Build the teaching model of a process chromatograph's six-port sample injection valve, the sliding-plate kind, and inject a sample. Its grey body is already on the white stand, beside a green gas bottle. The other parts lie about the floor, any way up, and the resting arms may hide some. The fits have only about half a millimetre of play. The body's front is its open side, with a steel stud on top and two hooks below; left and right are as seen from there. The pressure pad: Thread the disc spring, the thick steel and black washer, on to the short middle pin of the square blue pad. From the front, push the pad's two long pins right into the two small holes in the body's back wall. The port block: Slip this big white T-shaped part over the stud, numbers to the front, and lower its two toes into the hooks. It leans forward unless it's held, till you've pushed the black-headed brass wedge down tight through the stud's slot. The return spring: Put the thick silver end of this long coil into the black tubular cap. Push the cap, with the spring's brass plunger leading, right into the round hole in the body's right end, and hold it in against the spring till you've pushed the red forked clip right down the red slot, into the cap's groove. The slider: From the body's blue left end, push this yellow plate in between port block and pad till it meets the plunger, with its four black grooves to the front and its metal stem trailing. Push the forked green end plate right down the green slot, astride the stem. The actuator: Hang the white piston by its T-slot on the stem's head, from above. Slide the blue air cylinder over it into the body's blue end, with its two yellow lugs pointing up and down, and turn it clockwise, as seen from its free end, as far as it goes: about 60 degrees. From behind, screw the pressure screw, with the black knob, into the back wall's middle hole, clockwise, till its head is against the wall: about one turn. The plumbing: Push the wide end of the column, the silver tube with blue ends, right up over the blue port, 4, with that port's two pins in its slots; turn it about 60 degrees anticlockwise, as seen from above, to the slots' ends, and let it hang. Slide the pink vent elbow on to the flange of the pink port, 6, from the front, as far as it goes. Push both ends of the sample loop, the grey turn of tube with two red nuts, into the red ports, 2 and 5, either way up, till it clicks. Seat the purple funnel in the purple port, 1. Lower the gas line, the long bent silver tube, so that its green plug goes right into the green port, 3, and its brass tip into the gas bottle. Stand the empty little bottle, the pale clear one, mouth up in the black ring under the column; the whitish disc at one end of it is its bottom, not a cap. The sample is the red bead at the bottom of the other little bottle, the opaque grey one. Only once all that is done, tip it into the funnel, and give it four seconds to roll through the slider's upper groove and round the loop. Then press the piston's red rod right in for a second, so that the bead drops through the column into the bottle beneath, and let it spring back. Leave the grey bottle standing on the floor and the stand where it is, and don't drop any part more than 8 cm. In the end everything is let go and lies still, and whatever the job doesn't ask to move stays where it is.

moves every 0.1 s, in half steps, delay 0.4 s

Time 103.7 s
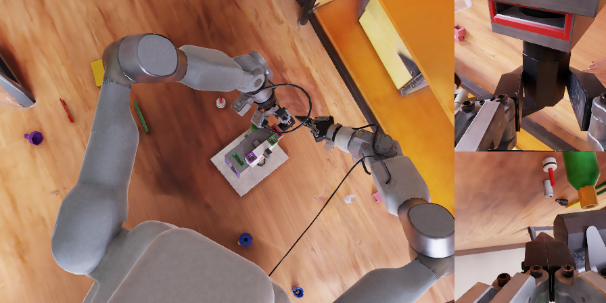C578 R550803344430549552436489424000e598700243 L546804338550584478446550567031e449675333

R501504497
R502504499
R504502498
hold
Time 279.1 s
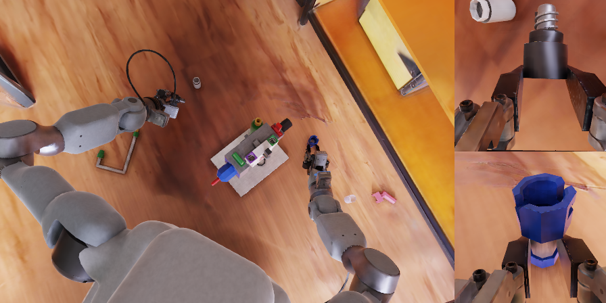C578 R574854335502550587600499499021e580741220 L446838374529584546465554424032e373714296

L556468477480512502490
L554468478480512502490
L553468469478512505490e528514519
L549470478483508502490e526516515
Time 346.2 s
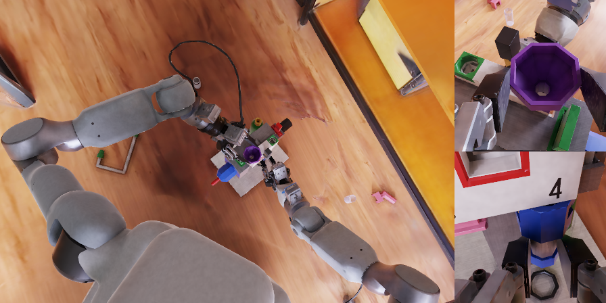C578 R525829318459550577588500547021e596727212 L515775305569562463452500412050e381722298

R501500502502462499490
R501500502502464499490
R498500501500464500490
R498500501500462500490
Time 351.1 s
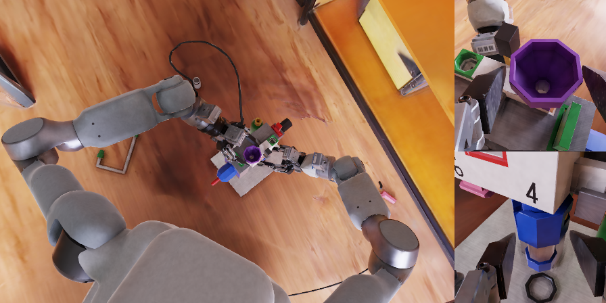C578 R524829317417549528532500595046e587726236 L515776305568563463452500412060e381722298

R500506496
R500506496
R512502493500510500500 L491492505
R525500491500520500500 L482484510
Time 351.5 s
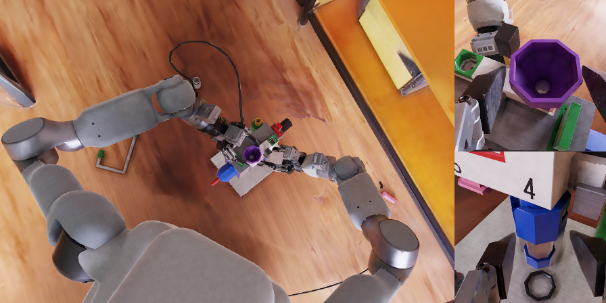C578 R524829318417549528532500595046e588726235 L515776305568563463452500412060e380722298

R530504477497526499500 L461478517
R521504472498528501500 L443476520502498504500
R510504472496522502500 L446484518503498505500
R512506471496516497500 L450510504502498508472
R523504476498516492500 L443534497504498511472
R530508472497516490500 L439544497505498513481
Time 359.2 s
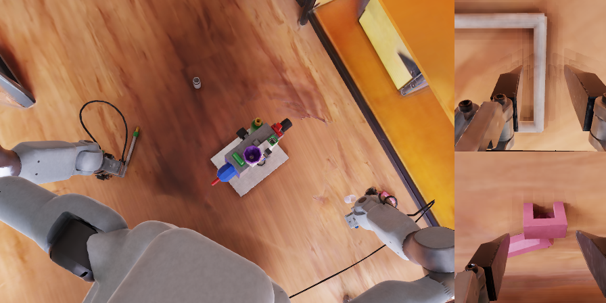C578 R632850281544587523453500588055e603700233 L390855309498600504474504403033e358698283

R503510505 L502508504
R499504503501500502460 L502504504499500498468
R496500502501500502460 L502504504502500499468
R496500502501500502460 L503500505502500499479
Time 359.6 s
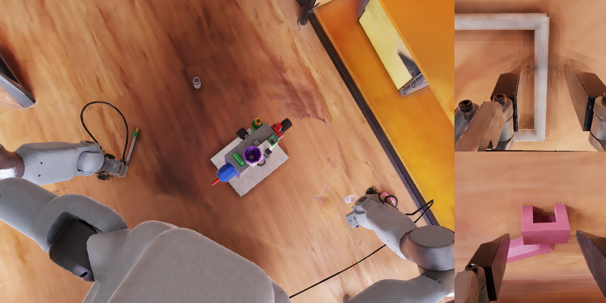C578 R634853282544587523453500588055e602702234 L390858309498600504474504403033e358701282

R498500501501500502465 L503498501500500500492
R498500501501500502465 L503498501500500500491
R498500501501500502465 L503498501499500498491
hold
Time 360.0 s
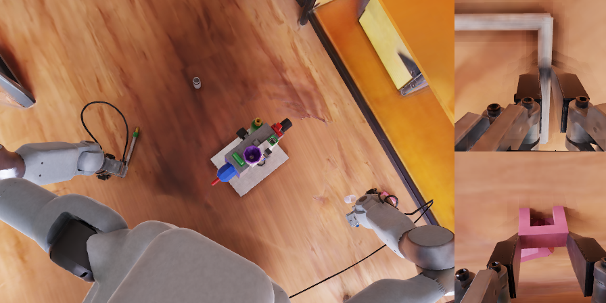C578 R634854282543587523453500588036e602703234 L390858309498600504474503403010e358701282

hold
hold
hold
R498488501 L501488502
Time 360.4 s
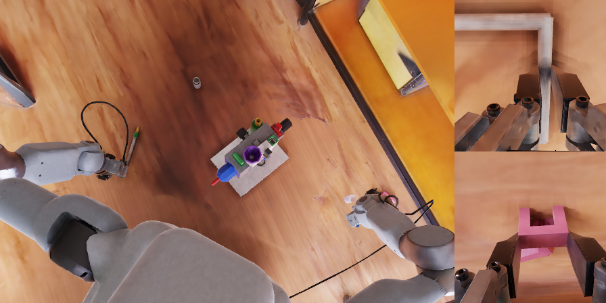C578 R634854282543587523453500588036e602703234 L390858309499600504474503403010e358701282

R498476501 L501476502
R496440502500502504490 L515438506498496496491
R489412501500502512490 L528406505496492493491
R481426506502502520490 L546416514493490488491
R472456506502504524490 L560442510489486483491
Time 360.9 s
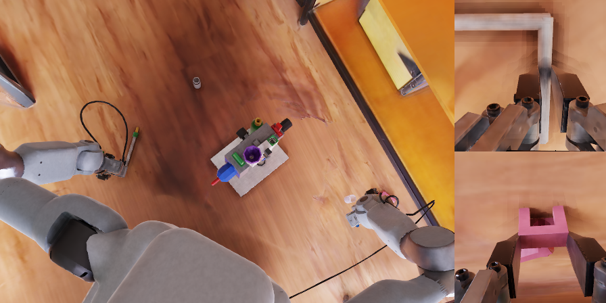C578 R633853283542588524453499588036e603701233 L390857309499600503475503403010e358699283

R471472505502504524490 L560454510487486484491
R473468510501504522490 L555452522490486485491
R473468508502506524490e509468484 L560452522491484484491
R473468508502506524490 L557452521490484485491
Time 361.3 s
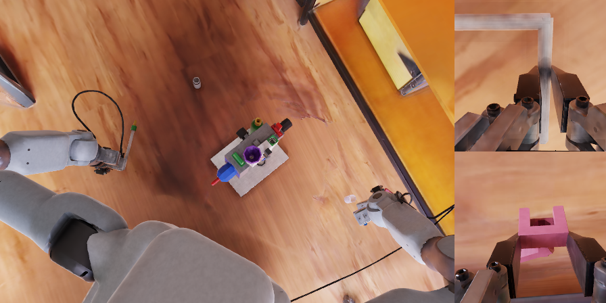C578 R629840283532592523455494589036e608688228 L395842310505600498482499402010e357686287

R475470504501504522490 L559452520490484485491
R473472505501506522490 L559452525490484485491
R471472509501508522490 L560452522490484485491
R486482508500504512490 L536472519495490491491
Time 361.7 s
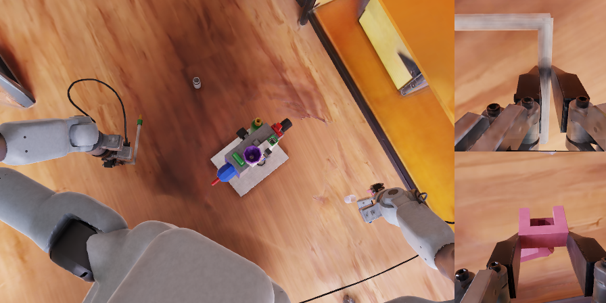C578 R622834284515596523460485590036e611682223 L407833312517598490494491401010e357682288

R485484506500504512490 L533472519495492491491
R471482505499508519490 L547462515489486488491
R470478507498510522490 L557454526491482487491
R466480512498512522490 L557456526490482485491
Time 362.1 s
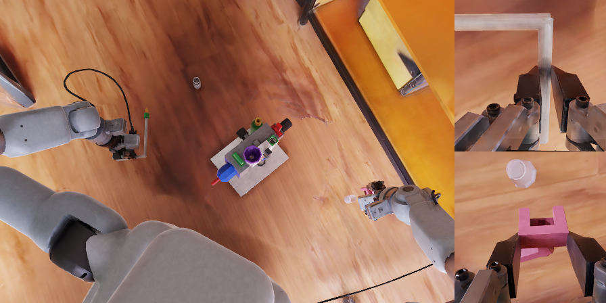C578 R615829285500597523467479592036e612679220 L418824315528595485504483402010e357680289

R462482514500512521490 L559456520489482483491
R463486511499512519490 L554462523491484487491
R456492508497514520490 L554462520490484485491
R446492514498516522490 L561458519488480482491
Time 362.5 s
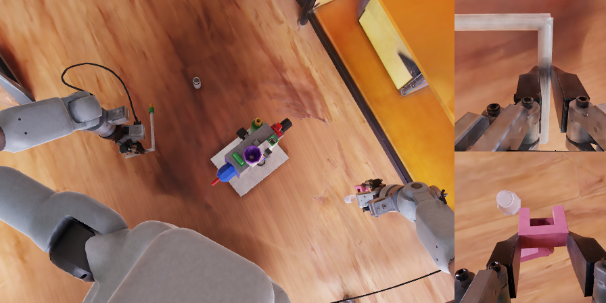C578 R607825286487597522475475594036e612678218 L428816318538591481513474404010e357680289

R451494511497514520490 L551464518488484486491
R447492511497514520490 L550466516488484486491
R439490513498516522490 L557462517489482483491
R440490512499514519490 L546466514491486487491
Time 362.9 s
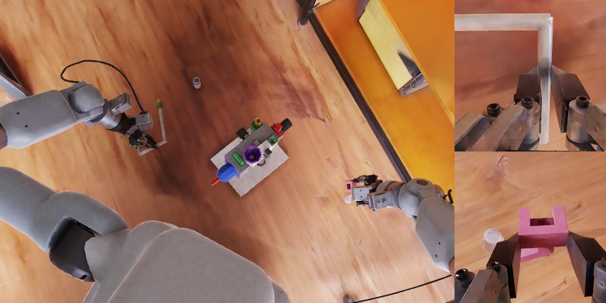C578 R598822290474593524489473596036e612679218 L439808321551584479522464409010e357682289

R441492509498514517490e498504508 L551464513490484485491
R438492511497518520490e498506508 L559460516486480483491
R447494508496512518490 L546468514490486485491
R450498509498514517490 L546468514490486485491
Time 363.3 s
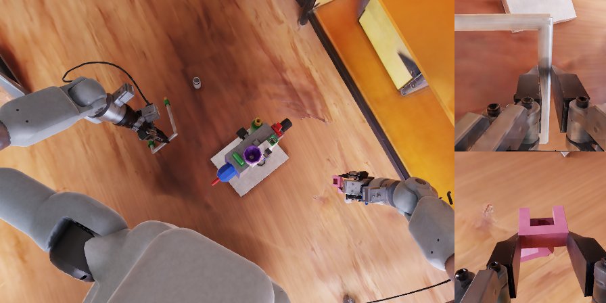C578 R586820293462589527505473596036e612681218 L450801323562576478529453417010e358684289

R446500514497518520490 L554460516486482483491
R450502509498514517490 L549466514490484485491
R452506508498514517490 L549466514490486485491
R446506514499518519490 L557458512487484484491
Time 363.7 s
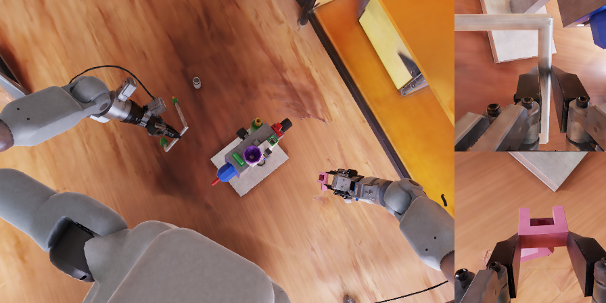C578 R574818296454583531520476595036e612683218 L460793326572566480532442425010e358687288

R448508510498516517490 L553460514488486486491
R447510506497516515490 L553460514490486485491e503528494
R445510507500520516490 L560458518487484484491
R441510505500518516490 L557460512487486484491
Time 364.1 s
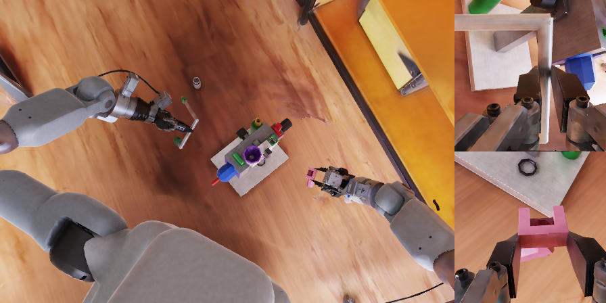C578 R564817299447576537535480592036e611687218 L471786329581556484534431436010e358691288

R441512500500518516490 L558458514489484483491
R437510502501518518490 L562456514487484484491
R435510497500516516490 L560460510487486484491
R430508497501518518490 L563460511488484482491e512526505
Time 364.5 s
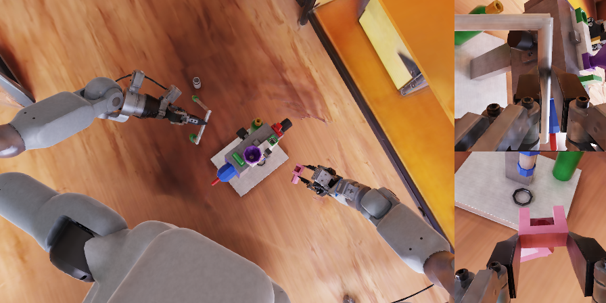C578 R554819301444570545549485586036e611692218 L482778332588545489533422447010e359697287

R425506495502520520490 L565460515488482482491e515528506
R432506492500516516490e489530506 L557470505488488486491
R429504491500516516490e486532508 L555472500488486486491
R425502493502520517490 L557474503487484484491
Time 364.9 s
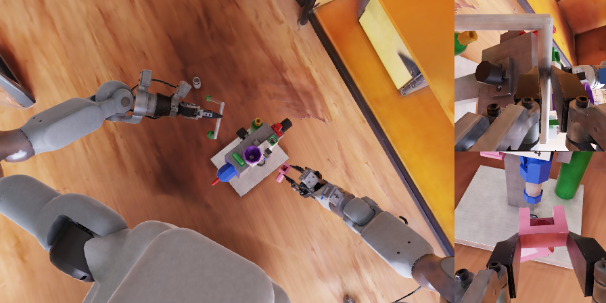C578 R542820303443562554563490577036e609698217 L493771336594534497530414459010e361704286

R426506486502516517490 L553476496487486484491
R455504488501506511490 L553480496485482481491
R485502494 L556484494484480479491
L540492490488488486491
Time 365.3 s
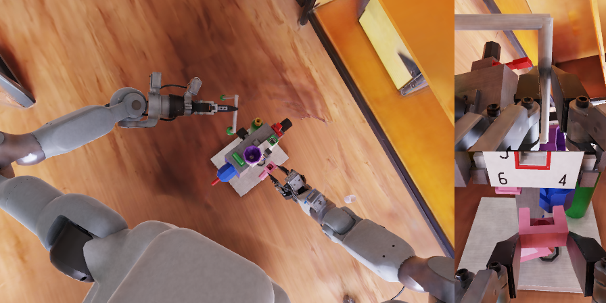C578 R530820303445555563574497567036e607705217 L505765338597524506525408471010e364710285

L532494487489488488491
L534494491488484486491
L536496483487488484491
L521498489493494490491
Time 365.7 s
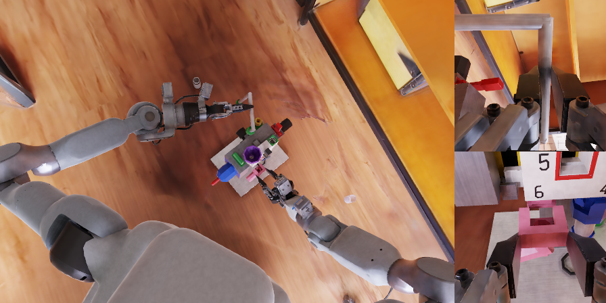C578 R522821301445550567577501563036e605710217 L515762338598513517516403483010e368721282

L517498493494494494491
L516498496493492492491
L518498488493492490491
L517500489493494492491
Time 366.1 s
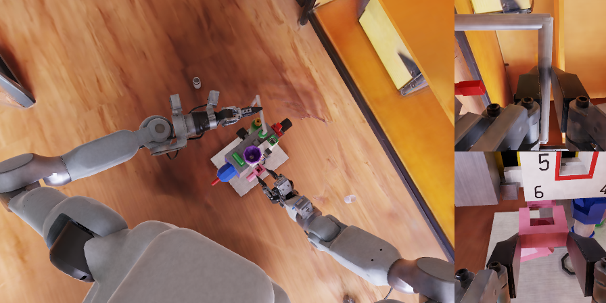C578 R522821301445550567577501563036e605710217 L521761337597506525508401492010e372728277

L518498490493494492491
L517496493493494492491
L511498492496496493491
L506498494
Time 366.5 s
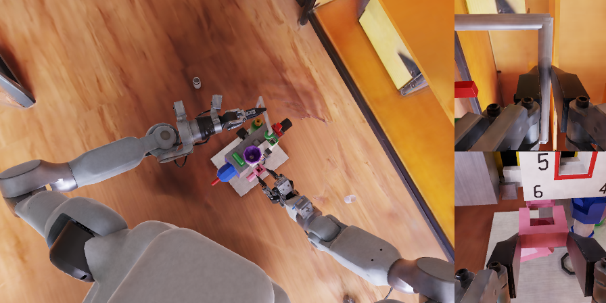C578 R522821302445550567578501563036e605710217 L524762336595503531504400497010e374733274

hold
hold
hold
hold
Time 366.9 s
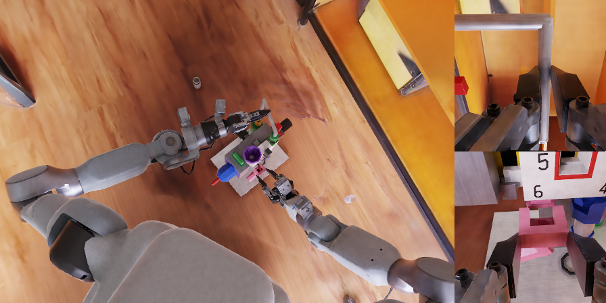C578 R522821301445550567577501563036e605710217 L526761335594499534499400500010e376736272

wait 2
R496502505 L501506502
R494502510497502499490 L501512502
R491502512 L499516503
R491498512 L499514503
R495498507 L501510502
R498500505 L501506502
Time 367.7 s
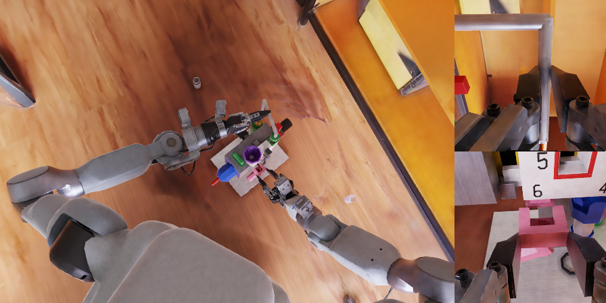C578 R522821302445551566578501563036e605710217 L526762335594499534499400500010e377737272

R497500506 L501504502
R495500507 L501506502
R494500510 L500506500
R492500511 L500506500
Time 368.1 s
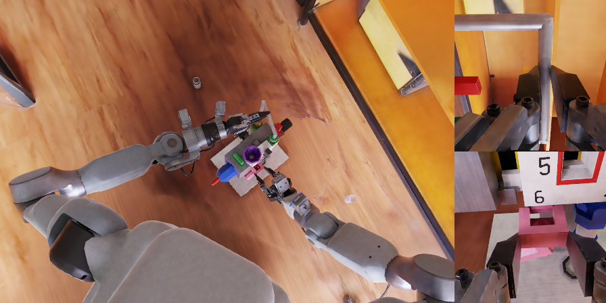C578 R521821303445551566578502563036e604710219 L526765336594499534499400500010e378737271

R492498511 L502506499
R491496512 L502506499
R492496514 L501504502
R492494514
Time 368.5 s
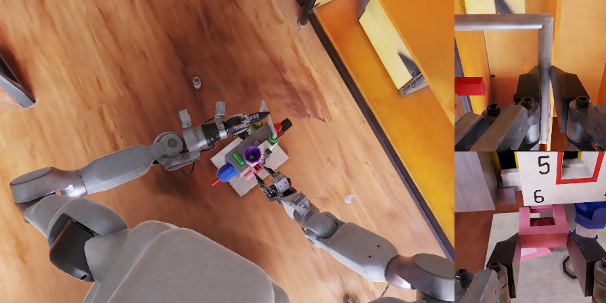C578 R521822303446552566578502563036e604711219 L526766336594499534499400500010e378738271

R491494512
R492494511
R492494511
R492492511
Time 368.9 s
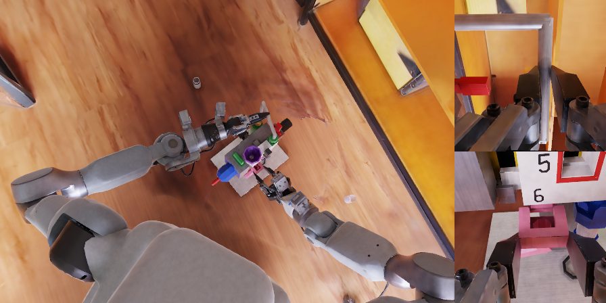C578 R520822304446552566578502563036e604711220 L526767336594499534499400500010e378738271

R492492511
R492494511
R492494511
R492492511
R492492511
R492492511
R492492511
R492492511
R496492509498500496490 L500502500
R497492506496500493490 L500504500
R500492504496500493490 L500506500
R501492502494500494490 L500508500
R502492499494500494490 L498510501
R504494498493500492490 L500510500
R505500493493502492490 L500510500
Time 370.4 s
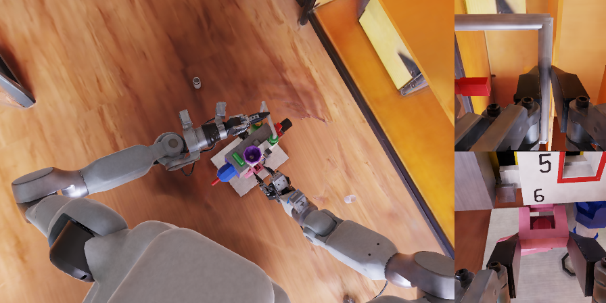C578 R520822304448556564578501563036e604709220 L526768336594499534499400500010e379738271

R504496495493502492490 L500510500
R503498494495500496490 L498510501
R500496500 L498508501
L500508500
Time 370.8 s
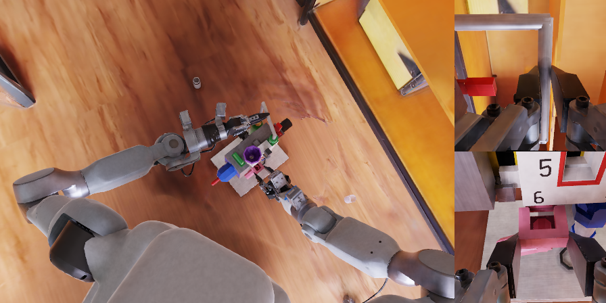C578 R521822304451562561578500563036e605707221 L526769336594499534499400500010e379739271

L500508500
L500506500
hold
hold
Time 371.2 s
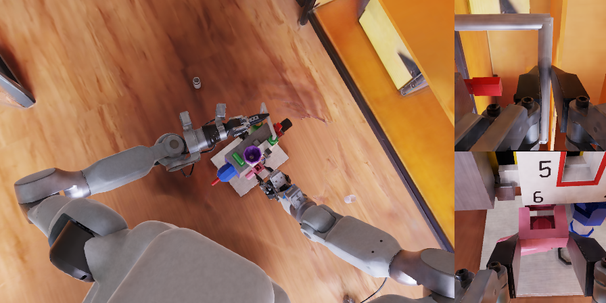C578 R521821303453564560578499563036e606705222 L526771336594499534499400500010e380739271

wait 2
R501500502 L498502501500500500514
R499500503 L498502501500500500513
R497500504 L499500498498500501511
R497500506
R495500507
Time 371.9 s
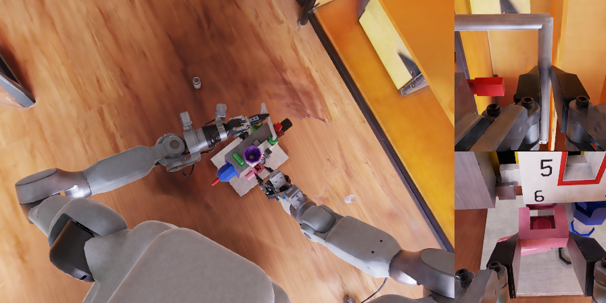C578 R521821303452564560578499563036e606705222 L526771336594499534499400500010e380740271

R495500507
R495500507
R497500506
R498500505
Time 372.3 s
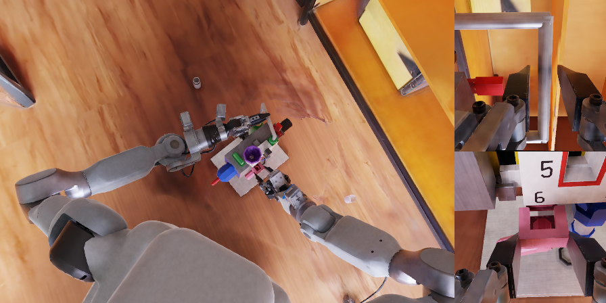C578 R521821303452564560578499563036e606706222 L527771336594499534499400500022e380740271

hold
hold
hold
hold
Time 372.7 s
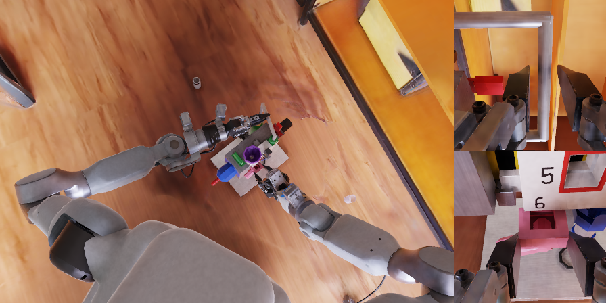C578 R520821304452564560578499563036e605706223 L526771335594499534499400500022e380739271

R496500505
R495500507
R491500509
R491500512
R493500508501500502490
R493500508504500503490
R491500509505500504490
R491500512506500503490
R489500513
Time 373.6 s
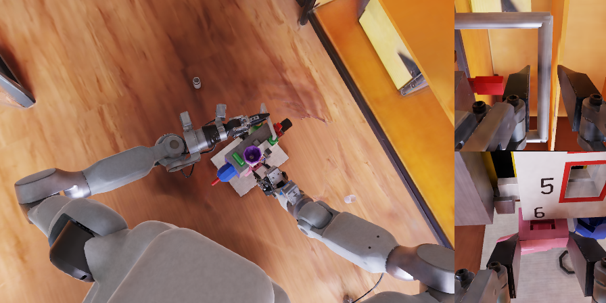C578 R519821306452564560578499563036e605706224 L526771336594499534499400501022e380739271

R488498516
R486498517504500503490
R485496518
R485496518
